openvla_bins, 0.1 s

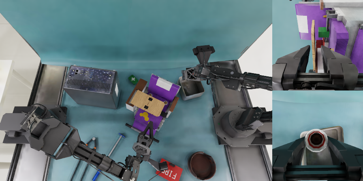R 282 -89 843, -11 -12 99, 99 -13 9, 36. L 61 145 694, 40 -83 39, -2 41 91, 20. Camera 860, 0 -42 -91

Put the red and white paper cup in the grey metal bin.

128 132 137 128 129 129 86 128 128 128 128 129 129 70
